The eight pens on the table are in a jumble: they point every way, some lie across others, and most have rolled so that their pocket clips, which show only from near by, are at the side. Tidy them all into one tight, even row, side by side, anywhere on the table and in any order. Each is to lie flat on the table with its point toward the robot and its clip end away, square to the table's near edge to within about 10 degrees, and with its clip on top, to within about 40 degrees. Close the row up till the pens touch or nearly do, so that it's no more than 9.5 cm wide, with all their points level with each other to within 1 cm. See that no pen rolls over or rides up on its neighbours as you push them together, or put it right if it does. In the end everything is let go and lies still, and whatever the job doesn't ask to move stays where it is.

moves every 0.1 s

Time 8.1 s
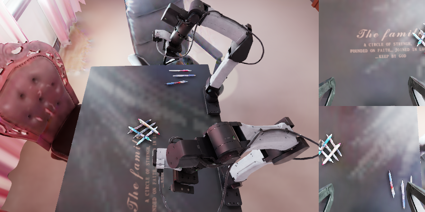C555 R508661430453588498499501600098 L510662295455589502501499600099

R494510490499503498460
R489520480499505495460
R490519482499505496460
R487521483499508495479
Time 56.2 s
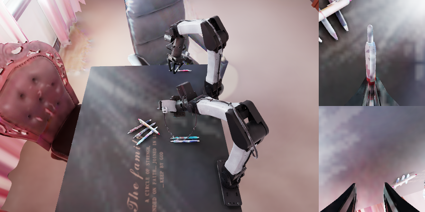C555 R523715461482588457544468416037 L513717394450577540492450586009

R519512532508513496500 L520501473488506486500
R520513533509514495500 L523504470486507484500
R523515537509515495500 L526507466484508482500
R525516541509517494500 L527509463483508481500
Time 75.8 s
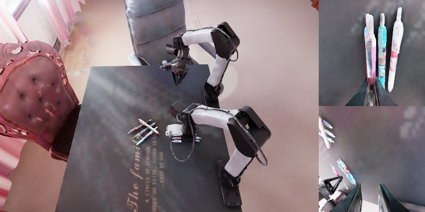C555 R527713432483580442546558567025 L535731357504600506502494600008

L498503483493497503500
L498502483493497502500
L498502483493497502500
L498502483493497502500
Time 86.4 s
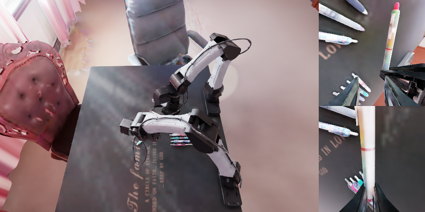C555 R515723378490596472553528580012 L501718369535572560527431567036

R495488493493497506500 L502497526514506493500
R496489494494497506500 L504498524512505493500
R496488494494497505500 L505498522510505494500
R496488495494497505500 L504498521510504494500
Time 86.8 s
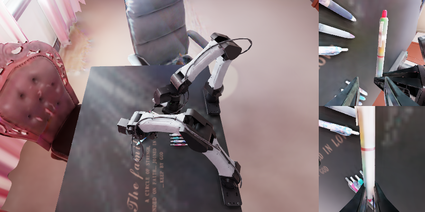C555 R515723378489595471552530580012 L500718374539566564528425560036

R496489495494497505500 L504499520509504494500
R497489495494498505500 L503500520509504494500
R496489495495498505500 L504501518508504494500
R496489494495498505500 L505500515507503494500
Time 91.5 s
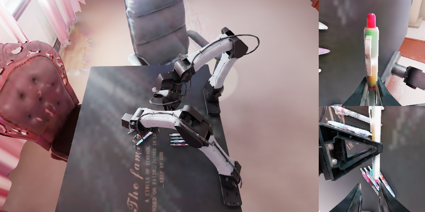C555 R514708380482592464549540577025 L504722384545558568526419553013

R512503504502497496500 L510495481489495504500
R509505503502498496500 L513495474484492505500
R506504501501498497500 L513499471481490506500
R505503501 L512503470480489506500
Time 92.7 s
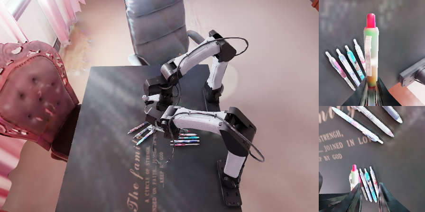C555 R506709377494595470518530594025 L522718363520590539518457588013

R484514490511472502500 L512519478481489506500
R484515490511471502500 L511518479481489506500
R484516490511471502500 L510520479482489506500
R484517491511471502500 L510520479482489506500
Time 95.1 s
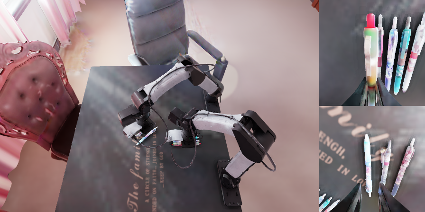C555 R483722364499600498430501572025 L534730349503600503499497600013

R505509501503499497500 L500506494496499502500
R505508501503499497500 L499504496497499501500
R505508501503499498500 L499502498
R503504500 L499502499
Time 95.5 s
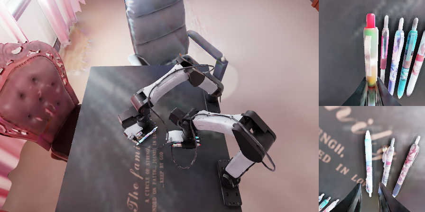C555 R484724364501600501429500571025 L534731348501600500499500600013

hold
hold
hold
hold
hold
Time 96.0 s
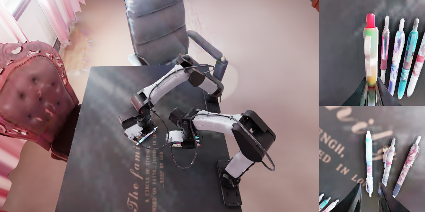C555 R484724364501600501429500571025 L534731348501600500498500600013

hold
hold
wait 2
L501507501
L502515501
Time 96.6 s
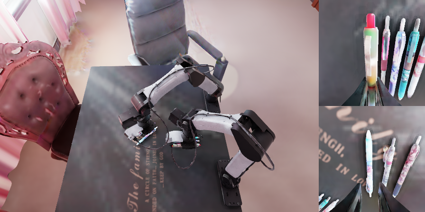C555 R484724364501600501429500571025 L534732348501600499498501600013

L502515501
L501510501
L499503503
L499501503
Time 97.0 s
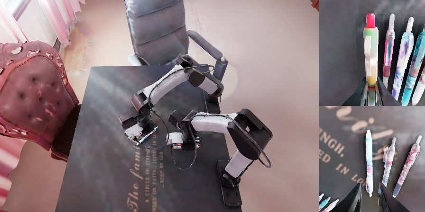C555 R484725364501600501429500571025 L534735347502600499498501600013

L501501502
L502501501
L502505500
L502509500
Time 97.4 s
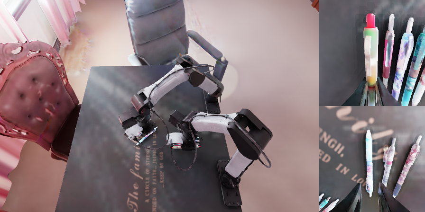C555 R484725364501600501429500571025 L535736347501600499498501600013

L501509501
L500507502
L499503503
L499502502
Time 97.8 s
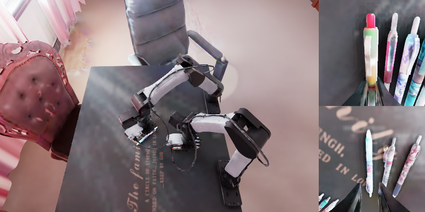C555 R484725364501600501429500571025 L535738348501600499498501600013

hold
hold
L501501500500501500514
L501501500500501500506
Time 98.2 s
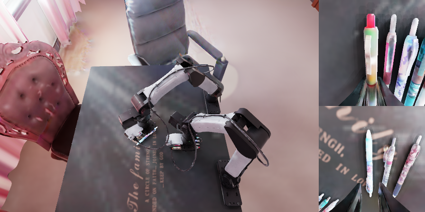C555 R484725364501600501429500571025 L534738348501600500498500600019

hold
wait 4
L500498501
L499496501
L499486502
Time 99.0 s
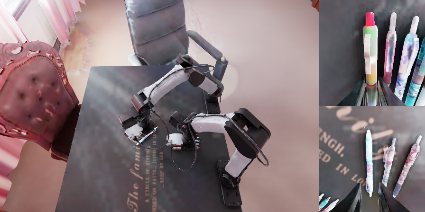C555 R484725364501600501429500571025 L535738348501600500499500600019

L498476502
L497465503
L497458503
L499467508501500501540
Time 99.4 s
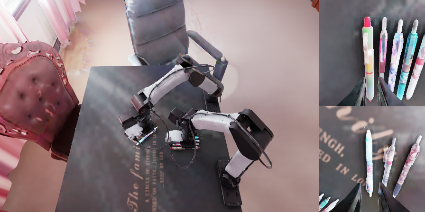C555 R484725364501600501429500571025 L534731349501600500499500600028

L502480511500500500540
L503490513500500499540
L501494512500498500540
L499496511500497500532
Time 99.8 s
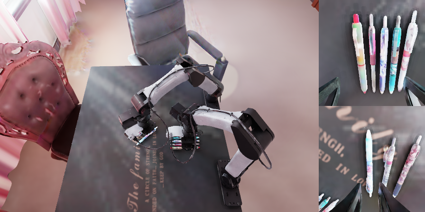C555 R484725364501600501429500571025 L535729352501600500501500600091

L498495511500497500513
L497495512
L497495512
L497495510
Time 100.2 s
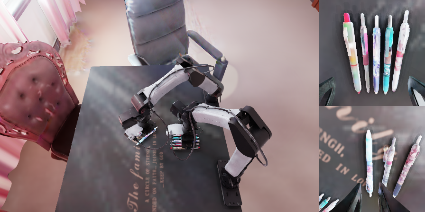C555 R484725364501600501429500571025 L535729355502600499500501600098

L497495507
L497494505
L497494504
L497494504
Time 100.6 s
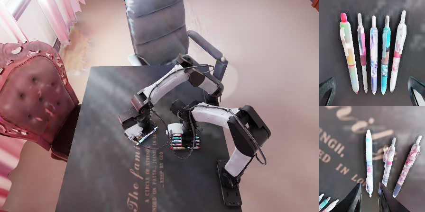C555 R484725364501600501429500571025 L535729356501600499499501600098

L498494503
L498495503
L498496502
L499497501
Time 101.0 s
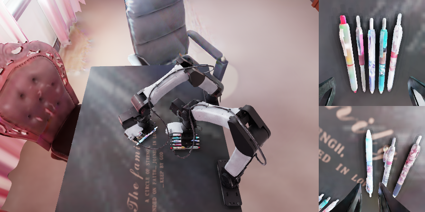C555 R484725364501600501429500571025 L534728357501600500499500600098

hold
hold
hold
hold
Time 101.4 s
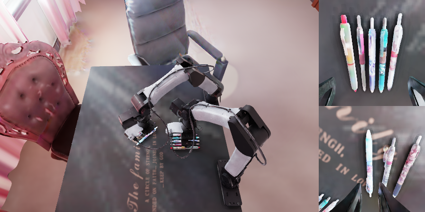C555 R484725364501600501429500571025 L534728357501600499498501600098

hold
R494512494 L500508500
R488525488 L499517500
R482536483 L499525500
R484536484 L500523499
R491528489 L500515499
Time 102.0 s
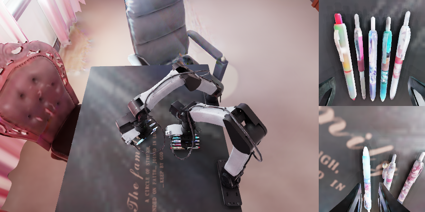C555 R480731361501600501429500571025 L534733357502600498498502600098

R497515493 L499508501
R497508493 L500506500
R498508494 L501506498
R498508494 L502511497
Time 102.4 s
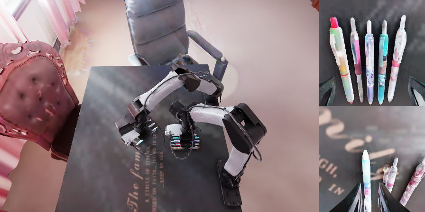C555 R480732361500600501429500571025 L534733358501600500498500600098

R499508494 L502516497
R499515495 L502517497
R501522498 L502514497
R501519500 L501509498
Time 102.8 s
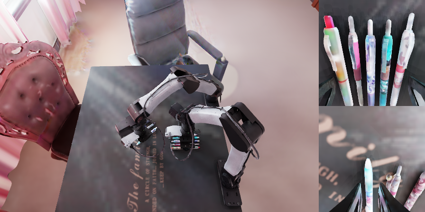C555 R479735359500600500429499571025 L534736357501600499498501600098

R502514502 L501506498
R503510503 L502506498
R504510503 L502506497
R505509504501501497500 L503506497500501500487
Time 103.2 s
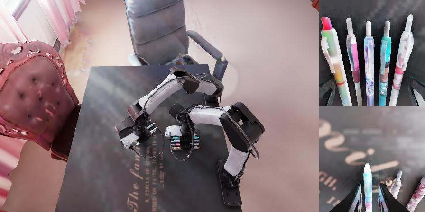C555 R478736359498600500429499571025 L534737357501600500498500600095

R506509504501501497500 L502505497500501500487
R505508504501501497500 L501502499500501500493
R503506503
R501503502
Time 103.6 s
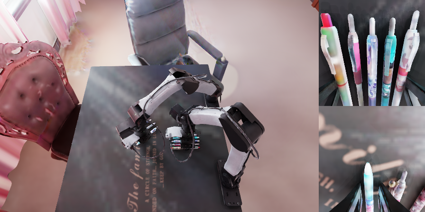C555 R479738359500600501429500571025 L534738357501600500498500600086

hold
hold
L500500501
R500501502500500500482 L500500502500500500492
R500501502500500500482 L499500502500500500492
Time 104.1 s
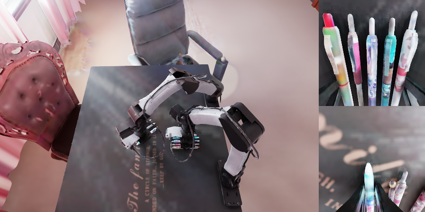C555 R479738359500600501429500571013 L534738357501600500498500600080

R500501502500500499490 L500500503500500500492
L500499504
R501490501 L499499504501500500494
R501479501 L499499504501500500495
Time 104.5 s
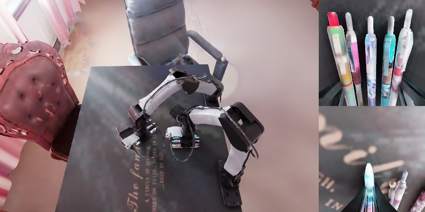C555 R480738359501600501429500571010 L535738357501600500499500600072

R501468501 L498499504500500500493
R499458499 L499499505
R499465499 L499498505500500501494
R501475501 L499498504
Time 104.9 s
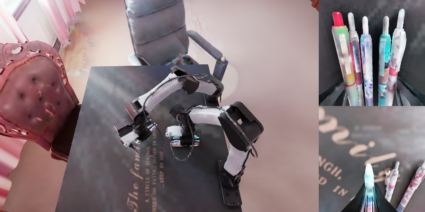C555 R479732359502600501429500571010 L535738358501600500500500600064

R502483502 L499498503500499500494
R500484500 L498498503
R498484499 L498498502500499500493
R497484498499500503500 L498498502500499501495
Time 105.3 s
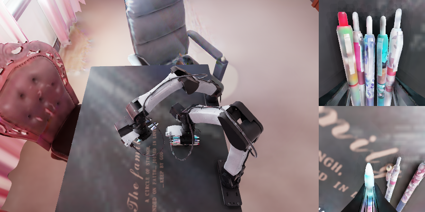C555 R481731360504600502430501571010 L535738359501600500500500600056

R496485498499500503500 L499498501500499501494
R496486498498500503500 L499498501
R497489499 L498499501
R499492499 L498498501
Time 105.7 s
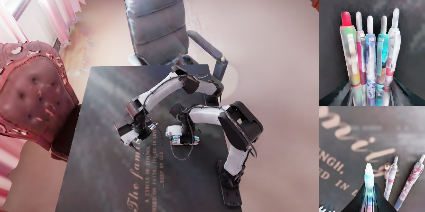C555 R480729360502600502429500571010 L535738359501600500499500600052

R499494499 L498499501500499500509
R499497500 L499499501500499500509
L499499500500500500506
L501500498
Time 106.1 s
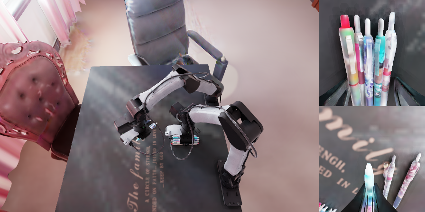C555 R480727359501600501429500571010 L534738359501600501499499600061

L501489498
L501479498
R512498496497499496500 L500468499
R524495492493499492500 L500460499
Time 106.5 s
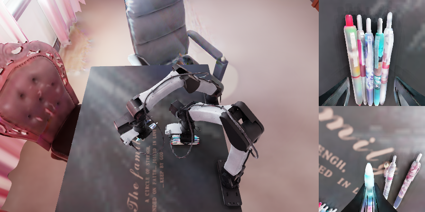C555 R481727359502600500430502571010 L534733360502600500499500600061

R537492488489498487500 L505462493503502504475
R544490485486498484500 L512468486504504507475
R536493485488498487500 L513479485503504507486
R540496483488497485500 L519482480504506509500
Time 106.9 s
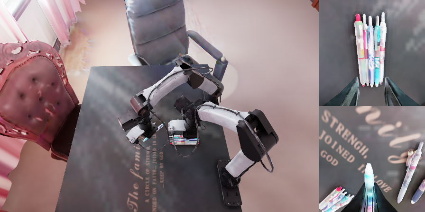C555 R490724357513598489431517570010 L536723358495600505501495600036

R544498481487496484500 L521482477506508512500
R538499484489496486500 L517486480505507510500
R540498483487496486500 L515484482508508513500
R541497481486497485500 L515487480508508515500
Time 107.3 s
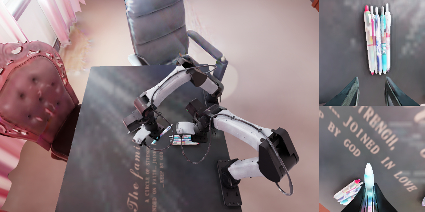C555 R501723353526594480433533566010 L543718351485598512508489599036

R548498480484497483500 L520492476509510517500
R548498477483496483500 L518492478511510519500
R547498477482496483500 L513500481510510519500
R545498476482497483500 L509509484509510519500
